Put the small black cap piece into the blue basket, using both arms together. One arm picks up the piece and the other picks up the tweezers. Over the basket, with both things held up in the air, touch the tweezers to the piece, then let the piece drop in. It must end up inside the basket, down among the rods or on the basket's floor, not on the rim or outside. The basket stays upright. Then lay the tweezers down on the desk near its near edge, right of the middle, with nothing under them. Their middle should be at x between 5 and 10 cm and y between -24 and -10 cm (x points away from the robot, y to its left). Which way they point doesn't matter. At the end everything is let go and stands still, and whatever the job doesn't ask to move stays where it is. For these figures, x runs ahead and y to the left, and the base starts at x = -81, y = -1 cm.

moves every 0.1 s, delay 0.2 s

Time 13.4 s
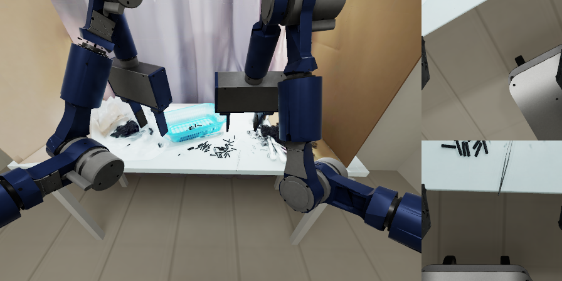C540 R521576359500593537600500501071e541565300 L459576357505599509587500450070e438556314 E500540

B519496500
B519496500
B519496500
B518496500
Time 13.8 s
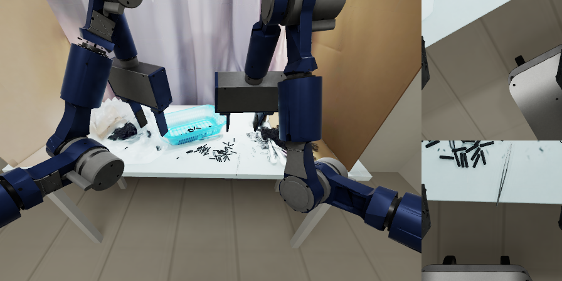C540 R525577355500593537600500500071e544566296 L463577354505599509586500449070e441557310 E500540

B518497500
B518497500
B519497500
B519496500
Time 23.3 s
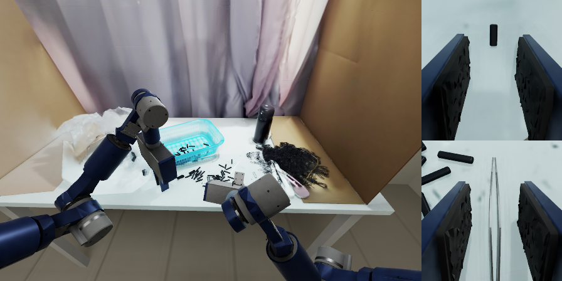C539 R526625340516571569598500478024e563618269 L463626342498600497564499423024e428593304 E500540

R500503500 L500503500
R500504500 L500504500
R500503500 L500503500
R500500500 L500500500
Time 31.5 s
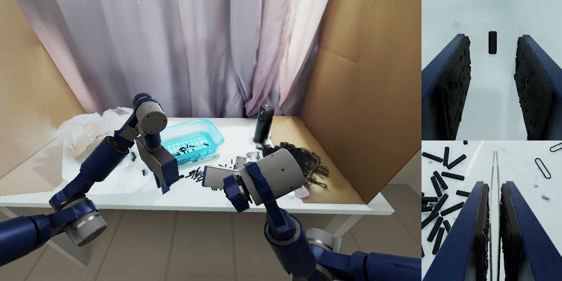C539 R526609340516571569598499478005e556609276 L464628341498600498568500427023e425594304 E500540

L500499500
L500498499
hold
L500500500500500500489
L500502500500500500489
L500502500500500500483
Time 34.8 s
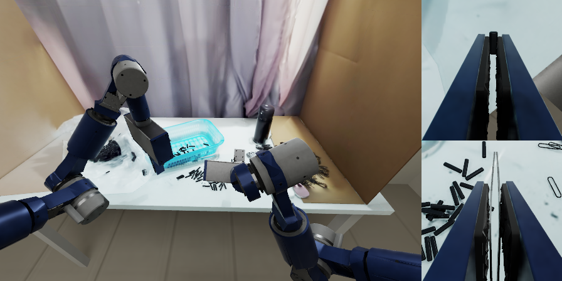C539 R522604343507571570600499490005e555607278 L464608343505600501568497427003e426582309 E500540

R490494509500493501495 L501496509502501496498
R493496507500495500495 L500497507501500497498
R493497507500495500495 L500498507501500497498
R491498509500493500495 L500499509502501496498
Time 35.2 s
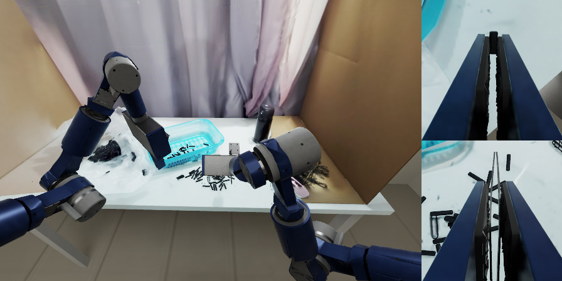C539 R518601346500571570600500500005e555606279 L464606347511599503567495426003e423581310 E500540

R490498510500493500495 L500499510502501495498
R489498509500493500495 L500499510501501495498
R489498509500493500495 L501499509502501496498
R492498507500495500495 L500499507502500497498
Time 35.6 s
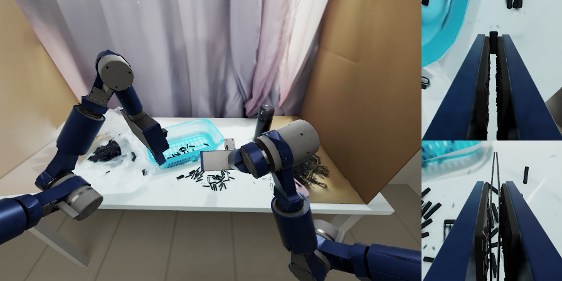C539 R513601350492571570599500512005e555605281 L464606352518598506565493424003e421581310 E500540

R492499507500495500495 L500499508501501497498
R490499509500493500495 L501500509501501496498
R490499510500493500495 L501500509502501496498
R490499510500493500495 L500500510502501496498
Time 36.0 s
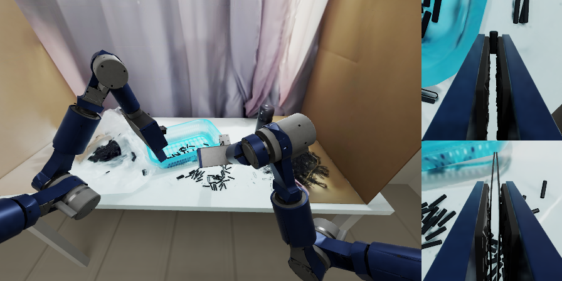C539 R510600353486571569598500520005e555604282 L464606355522597508564491424003e419582310 E500540

R489499510500493500495 L500500510501501495498
R492499507500495500495 L500500507501500496498
R492500507500495500495 L500500507501500497498
R490500509500494500495 L501500509502501496498
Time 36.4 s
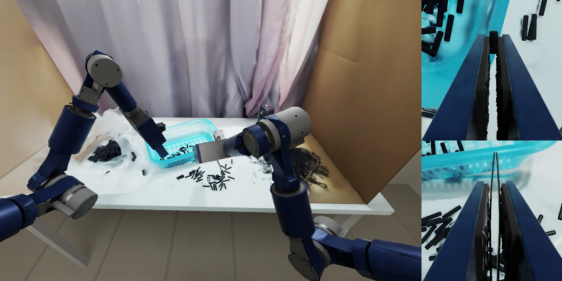C539 R505600357479571567596500530005e556603283 L465606359529595510562489423003e416583310 E500540

R490500510500493500495 L501500510502501496498
R490500510500493501495 L500501510501501496498
R490500510500493501495 L500500510502501496498
R492500507500495500495 L500500507502500497498
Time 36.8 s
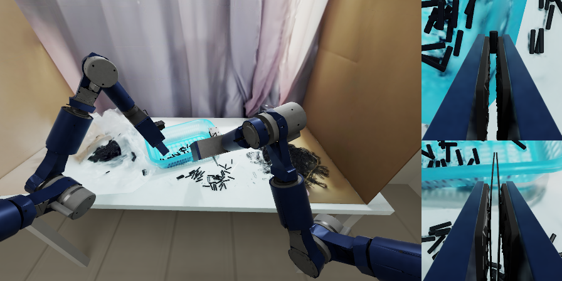C539 R501600361472571565592500539005e556602285 L465606363534593512560488421003e415583309 E500540

R492500507500495500495 L500500507501500496498
R490500509500493500495 L501500509501501495498
R490500510500493500495 L500500510502501496498
R489500509500493500495 L500501509502501496498
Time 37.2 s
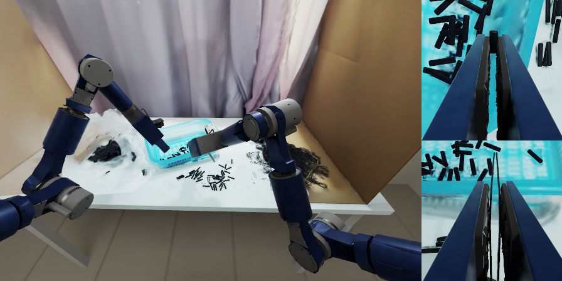C539 R498600364467571562589500547005e557600286 L465606366539591513559486421003e413584309 E500540

R489500509500493500495 L501501509501501496498
R492500507500495500495 L501500507501500497498
R492500507500495500495 L500500508501500496498
R491501509500493500495 L500501509502501496498
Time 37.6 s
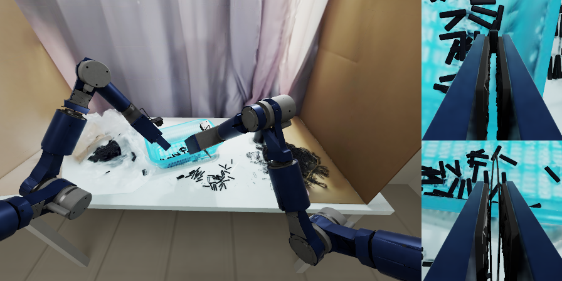C539 R493600368461571559583500555005e557598289 L465606370545588515558485420003e412585309 E500540

R490500510500493500495 L500501509502501496498
R490500510500494500495 L501500509502501495498
R489500509500493501495 L500500510501501495498
R492500507500495501495 L500501508501500497498
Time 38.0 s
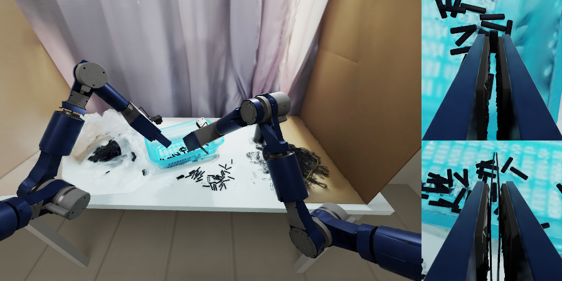C539 R489601372456571555578500563005e557596291 L465606374550585517555484418003e411586308 E500540

R492501508500495500495 L501501507501500497498
R490501509500493500495 L501500509502501496498
R490500509500493500495 L500500509502501496498
R491500508500494500495 L500500508501501496498
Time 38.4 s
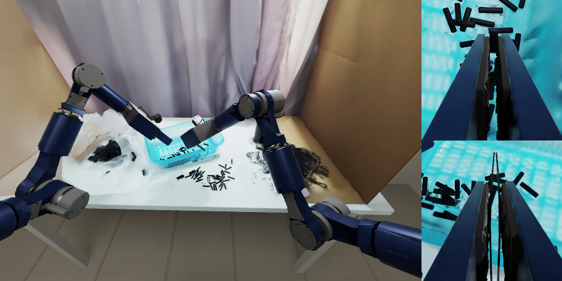C539 R485601375450571550571500571005e557592294 L466607378555581518553482417003e409586308 E500540

R492500507500495500495 L500501508501501496498
R493500507500495500495 L500501507501500497498
R494500505500496500495 L501500505501500498498
R495500505 L501500505501501498498
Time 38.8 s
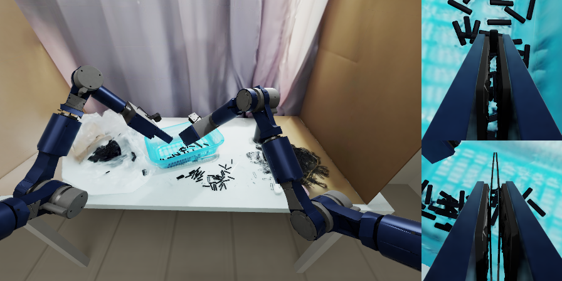C539 R482602378447571546565500576005e557589296 L465608381559579519552481417003e409586308 E500540

R495500505 L500500505501500498498
R495500505 L500499505501500498498
R495500504500499500495 L500500504
R496500504 L500500504500500498498
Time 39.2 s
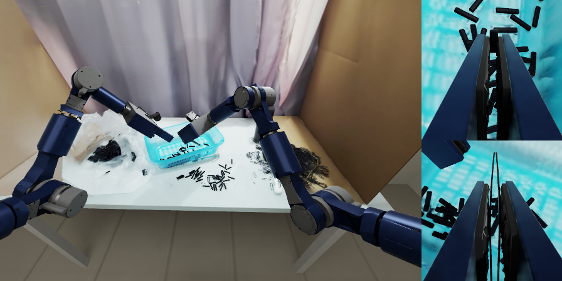C539 R480602380446571545564500577005e557586297 L466608383561577520551481416003e408586308 E500540

R496500504 L500499504
R496501503500499500495 L500500503501500498498
R497500503 L501500503
R497500503 L500500503
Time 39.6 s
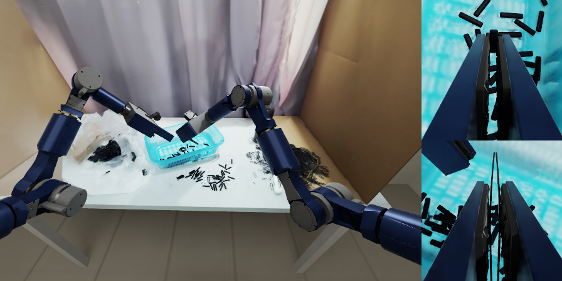C539 R478602382446571545563500577005e556584297 L466608384563575520550480416003e408586308 E500540

R497500502 L500499502500501499498
R497500502 L500499502
R497500503 L501500503
R497500503 L501500503
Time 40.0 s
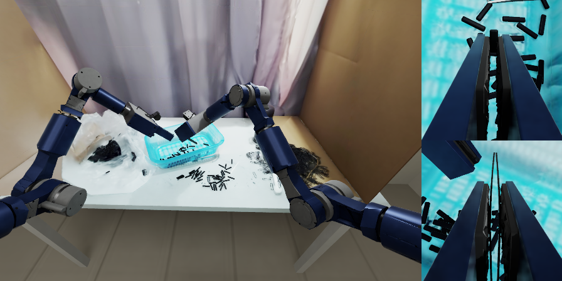C539 R477602383445571544563500578005e556582298 L466608385564574520549480415003e408585308 E500540

R497500503 L500499503
R497500503 L500499503
R497500503 L500499503
R497500502 L500500502
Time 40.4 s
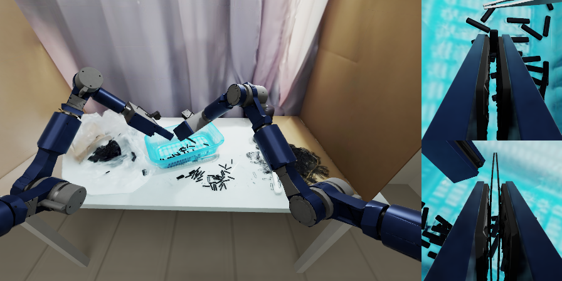C539 R475603384445571544563500578005e555581298 L465609386564574520550480416003e408584309 E500540

hold
hold
hold
hold
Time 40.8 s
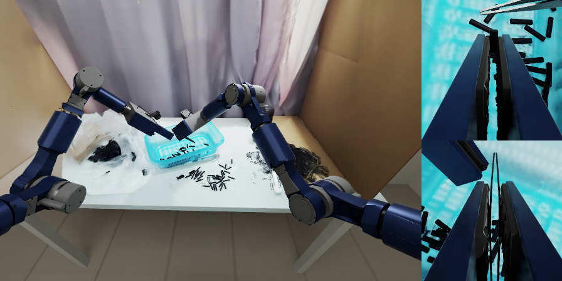C539 R475603384445571544563500578005e555580298 L465608387564574520550480415003e408584309 E500540

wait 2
R499501500
R498502499
R498502499
R498503499
R498503499
R498503499
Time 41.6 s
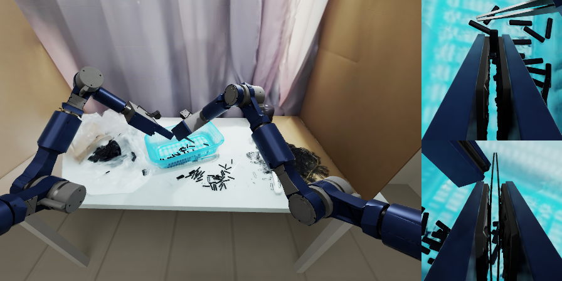C539 R474603384445571545563500578005e555580298 L465608387564574520550480415003e408584309 E500540

R498502498
R498503498
R499502499
hold
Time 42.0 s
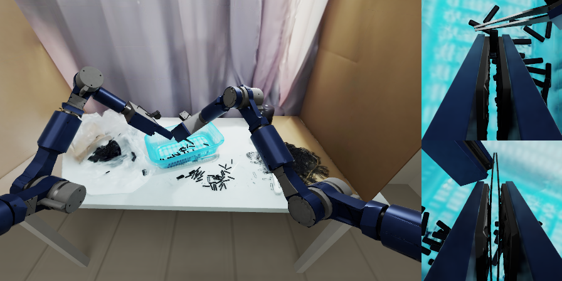C539 R474604384446571545563500577005e554581298 L465609387564574520550480415003e408584309 E500540

hold
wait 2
L500499501500500500514
L500500501500500500514
L500500500500500500506
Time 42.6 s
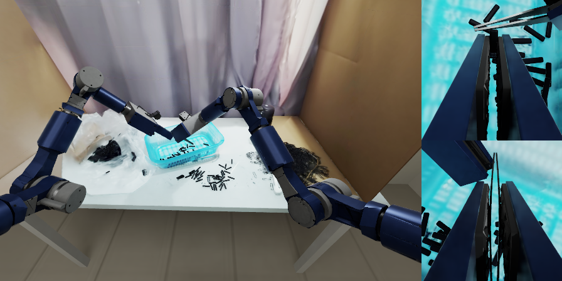C539 R474604384445571545563500577005e554581297 L465608387564574520550480416009e408584309 E500540

hold
hold
hold
hold
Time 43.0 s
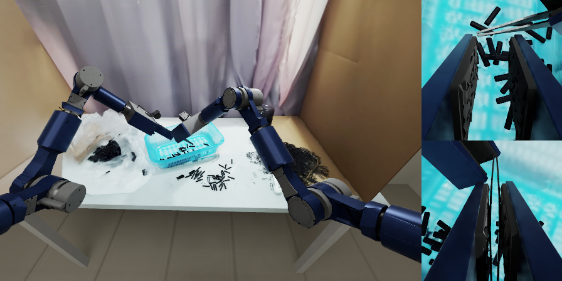C539 R474604384445571545563500577005e554582297 L465608387564574520550480416015e408583309 E500540

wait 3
R504499496 L499498499
R509498492 L498498499500499501500
R511498491 L498498499
R511498492 L498498499
R509499494 L499498499501499500500
